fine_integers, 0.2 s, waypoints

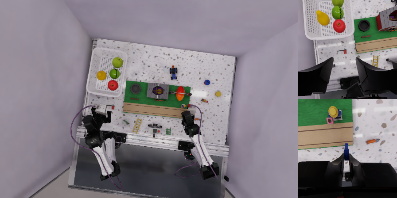R 209 -222 81, 36 -5 -93, -4 -100 4, 11. L 205 338 238, 75 -9 -66, -12 -99 0, 67. Camera 274 52 1429, 4 1 -100, 13 -99 -1
20851,-22153,8119,30433,-559,5639,1146,20478,33820,23813,28055,-1654,12788,6736

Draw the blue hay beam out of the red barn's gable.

20548,-22732,5879,30989,435,5641,0,20478,33834,23833,28059,-1669,12801,6677
